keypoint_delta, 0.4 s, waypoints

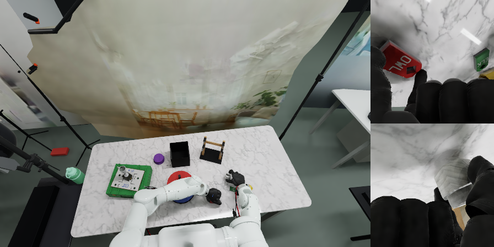R 281 1267 491, -70 59 39, -51 -3 -86, 43, tips -3 -108 204, -2 -166 202, -9 -122 125, 3 -126 100, 12 -120 79. L 160 1279 342, 1 100 -1, 100 -1 -5, 54, tips -36 104 222, -27 170 204, -22 124 120, -8 125 110, 5 126 101. Camera 1296, -2 78 62, 100 3 0

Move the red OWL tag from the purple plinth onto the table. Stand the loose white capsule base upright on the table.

R500500500493499489507501511t500500500i500500500 L500498502489500502514501499t500500500i500500500
